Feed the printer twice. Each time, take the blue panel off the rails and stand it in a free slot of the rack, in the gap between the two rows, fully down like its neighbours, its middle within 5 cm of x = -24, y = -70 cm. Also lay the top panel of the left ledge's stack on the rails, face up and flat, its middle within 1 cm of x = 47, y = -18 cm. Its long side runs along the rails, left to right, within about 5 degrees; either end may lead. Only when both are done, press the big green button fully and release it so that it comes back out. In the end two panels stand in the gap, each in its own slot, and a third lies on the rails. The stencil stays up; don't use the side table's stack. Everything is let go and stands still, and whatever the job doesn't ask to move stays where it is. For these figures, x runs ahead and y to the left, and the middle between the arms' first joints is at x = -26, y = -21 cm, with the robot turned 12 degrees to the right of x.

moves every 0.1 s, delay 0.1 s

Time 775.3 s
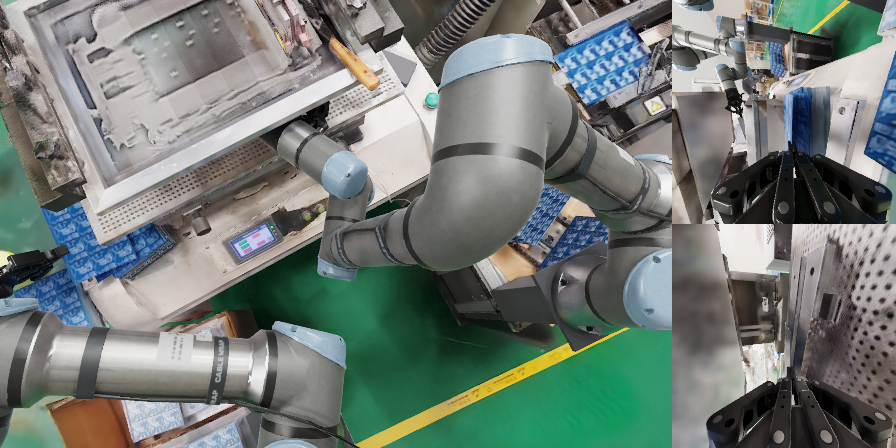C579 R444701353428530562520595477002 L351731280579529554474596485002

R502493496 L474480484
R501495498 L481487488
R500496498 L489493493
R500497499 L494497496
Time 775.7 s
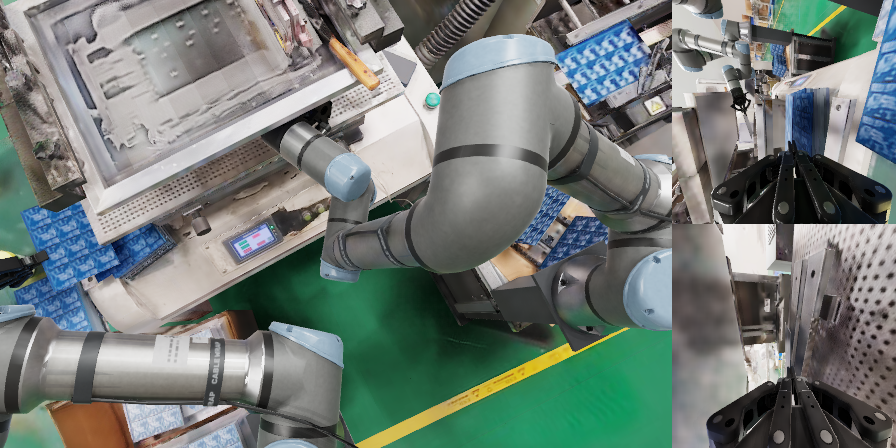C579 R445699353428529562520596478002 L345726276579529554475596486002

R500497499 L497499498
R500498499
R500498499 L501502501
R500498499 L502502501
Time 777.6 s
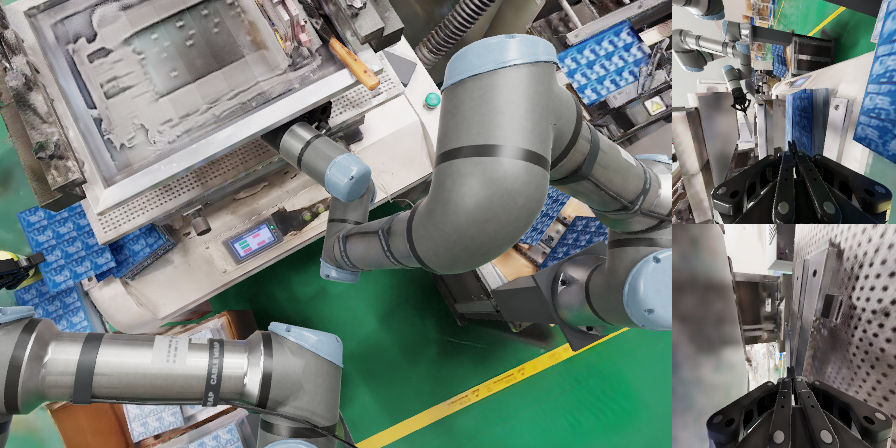C579 R445699352427529562519596478002 L344725275579529554475596486002

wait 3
R509500491501499501498 L497492495498496501498
R518500483502498501498 L494483491496491503498
R536500465505494503498 L492474489491478507498
R552499450507491505498 L490468488487466511498
R570496444509486506498 L492467490485456514498
R584494441510483507498 L495466491485449516498
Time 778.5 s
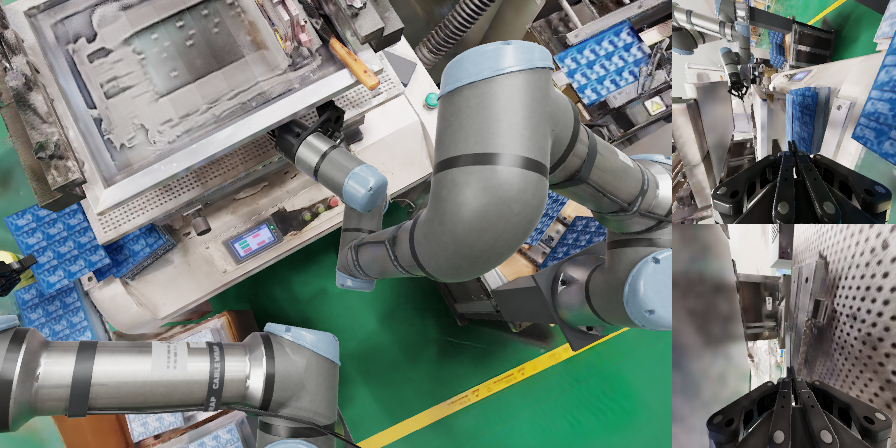C579 R452699346424525560518597482002 L342720274569537563473593475002

R596492450509480505498 L498467492487448516498
R604489459509477503498 L501467492490448517498
R610488470507476500498 L504466492492451517498
R614487478506475498498 L507464492494452517498
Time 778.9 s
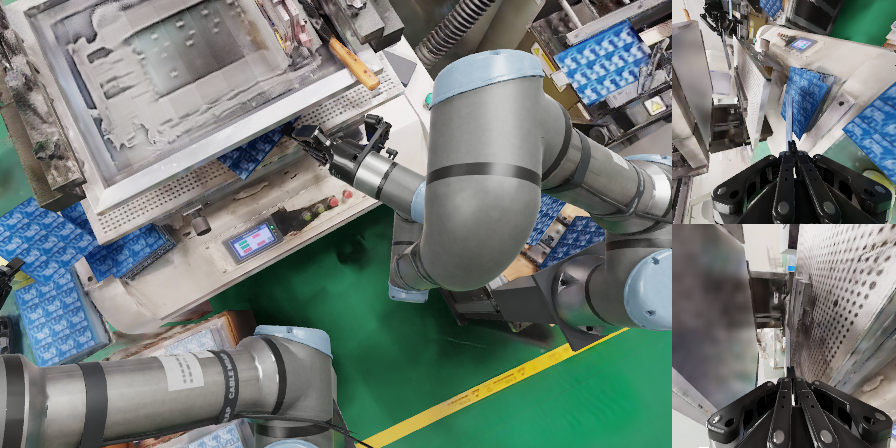C579 R474697334414517549515599491002 L341714272534553578476585453002

R616488482503475494498 L511463491496453516498
R617490483502476491498 L514462490498453516498
R618492483499477488498 L519463488500452515498
R618494483498479487498 L522463486501451514498
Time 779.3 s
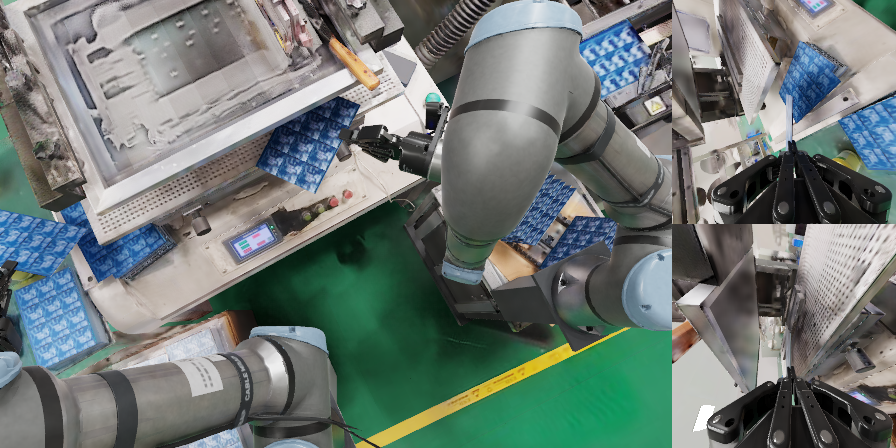C579 R501695331407520531520598499002 L342707270500559581484580442002

R618497484495482485498 L527464485504448514498
R619499486494485483498 L531465483506446513498
R619502491492489482498 L538464486511444514498
R619505496492492482498 L545463489515443515498
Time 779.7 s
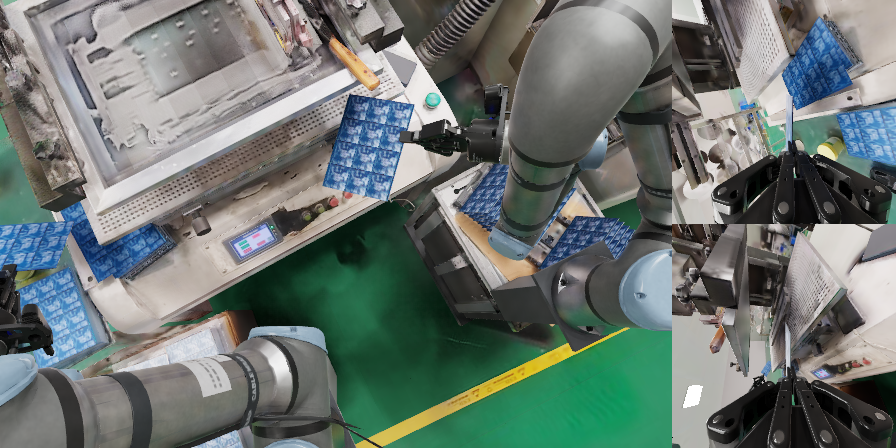C579 R529694330407532515533594501002 L345702268470559575496578438002

R618509500491496483498 L561460500520444517498
R618511502491499484498 L575458509526445519498
R617515501490502485498 L595458521530451521498
R617517498491505485498 L613458531533457523498
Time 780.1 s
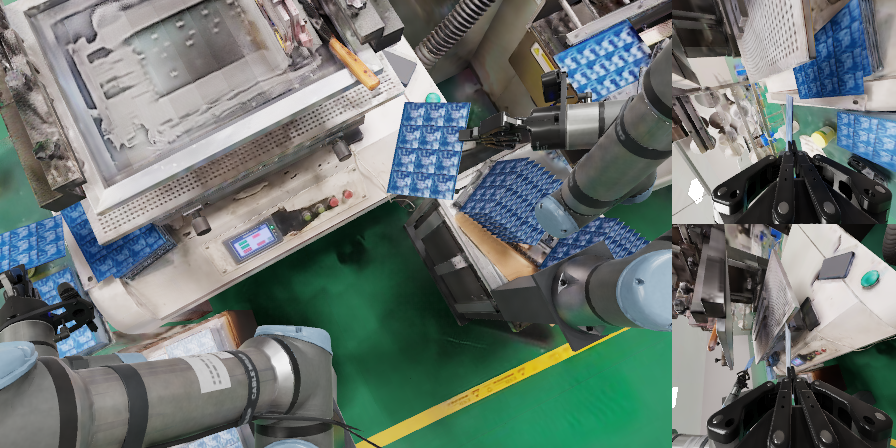C579 R558696331413548509548588497002 L352699268443551564508581442002

R617520492491507486498 L630461537535465522498
R618523486491508486498 L644465541537472522498
R618526480492510485498 L654473541537480519498
R618529475492512485498 L659482539535488516498
